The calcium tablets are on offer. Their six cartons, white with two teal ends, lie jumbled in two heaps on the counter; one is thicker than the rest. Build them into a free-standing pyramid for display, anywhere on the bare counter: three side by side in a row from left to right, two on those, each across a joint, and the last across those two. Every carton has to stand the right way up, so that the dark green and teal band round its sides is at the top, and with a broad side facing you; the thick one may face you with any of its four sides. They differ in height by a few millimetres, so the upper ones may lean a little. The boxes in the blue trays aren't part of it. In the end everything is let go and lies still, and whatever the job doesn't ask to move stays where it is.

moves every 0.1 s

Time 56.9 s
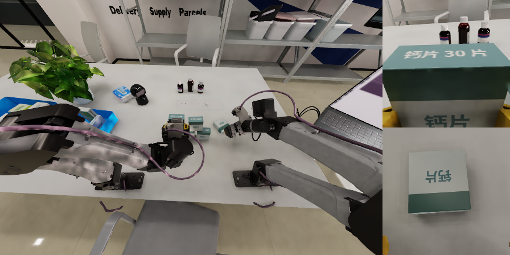C555 R557618336469577556587499549094 L484602329500510599600501499064

R491494502503495504500 L499494498502498496504
R491494501503495505500 L500494498502498496500
R491494502503496505500 L500494498502498496490
R492494502503496505500 L500494498502498496490
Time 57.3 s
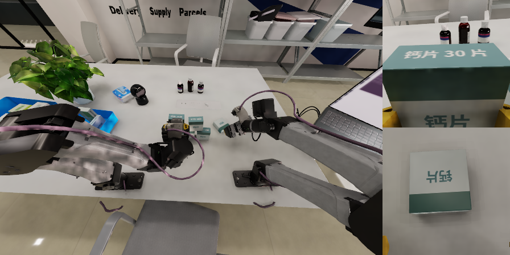C555 R557618336469576556587499549094 L484602329500510599600501500064

R491494502503495504500 L500494498502498496490
R492494501503496504500 L500494498502499496504
R491494501503496504500 L500494499502499496500
R492494502503496504500 L500494499502499496490
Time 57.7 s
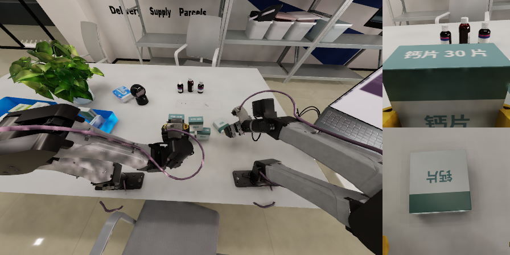C555 R557618336469576556587499549094 L484601329500510599600500500064

R492494502503496504500 L500495499502499496490
R492494502503496504500 L500495499502499497490
R492494502503496504500 L500496499
R492494502503496504500 L499497499
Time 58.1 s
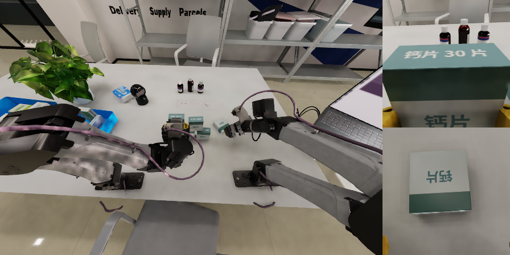C555 R557618336469576556587499549094 L484601329500509600600499500064

R492494502503496504500 L499497499
R493495502503496504500 L499497498
R495496501502497503500 L499497499
R497497500502498502500 L499497499
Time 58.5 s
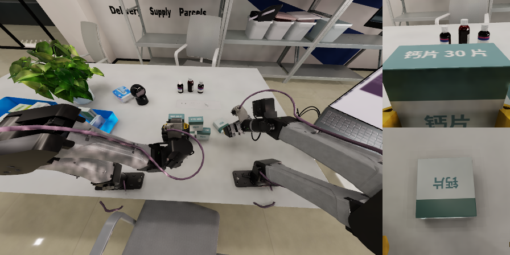C555 R555617337465574557585501552094 L484601329500509600600499500064

R498499499 L499497499
L499497499
L499497499
L499497499
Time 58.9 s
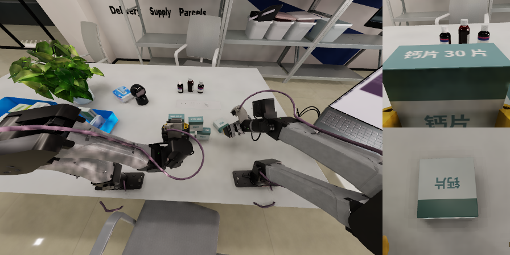C555 R555617337464574557585501552094 L484601329500509600600498500064

L499497499
L500497499
L500498499
hold
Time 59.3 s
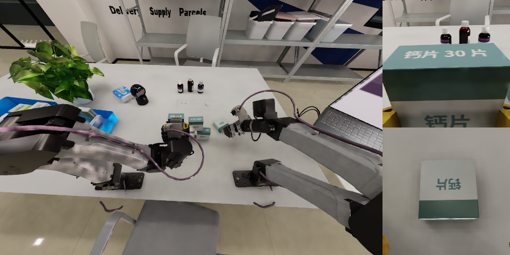C555 R555617336463573557585501553094 L484600329499508600600497501064

hold
hold
hold
R497501508502502499500 L501503499
R494503516504503499500 L502507500499499499490
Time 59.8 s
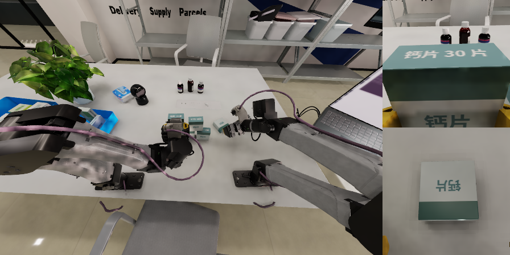C555 R554617337463573558585500553094 L484601329499508600600497501064

R492510521504504498500 L505509500
R491516522503504498500 L507510501500499497490
R492520521502504499500 L509508501500499497490
R493521521501504499500 L510506501500500496490
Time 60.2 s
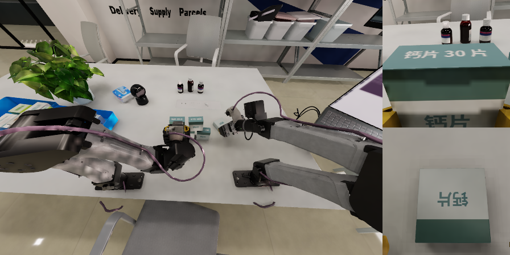C555 R551624341464574557584500554094 L484606329499509600600501501064

R494518518501504499500 L510502502500500494490
R495515516501503499500 L510501502501500494490
R499510512501503500500 L508502501500500496490
R502507510 L505503501500500497490
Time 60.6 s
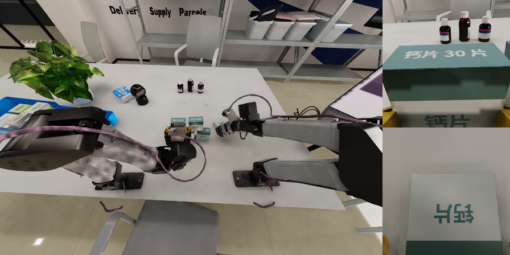C555 R549629345464574557584500554094 L486608329498509600600500502064

R503504507 L504501500
R502503504 L504500500
R502503502 L504499500
R502503501 L504499501
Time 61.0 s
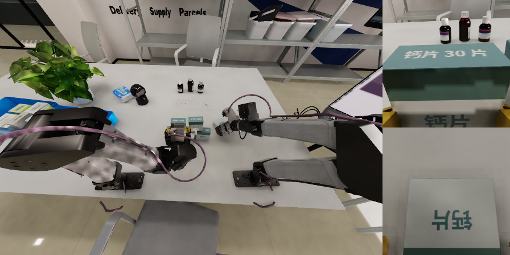C555 R548629346464573558584499553094 L486608329498509600600500502064

R503504501 L504499501
R503504501 L504499501
R503504501 L504499501
R503504501 L504499501
R503504501 L504499501
R502503501 L503499500500501498504
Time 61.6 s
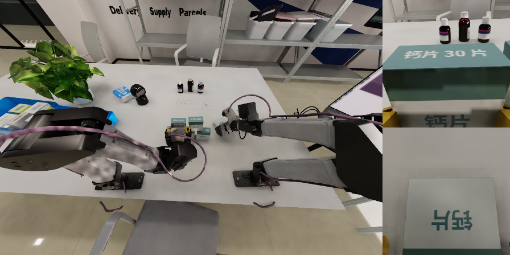C555 R548629346464573558584499553094 L486608329498509600600499502064

R502502501 L502500500500501499490
R503502501 L502500500500501499493
R503502501 L501501500499501500493
R502502501 L501501500499501501493
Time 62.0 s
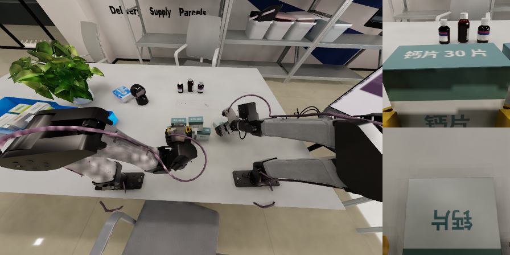C555 R548629346464573558585499553094 L486608329498509600600497502064

R502502501
R503502501
R502502501
R502502501
R502502501
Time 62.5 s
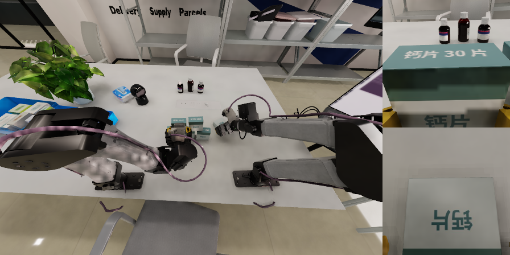C555 R548629346464573558585500553094 L486608329498509600600498502064

R503502501
R503502501
R502502501
R502502501
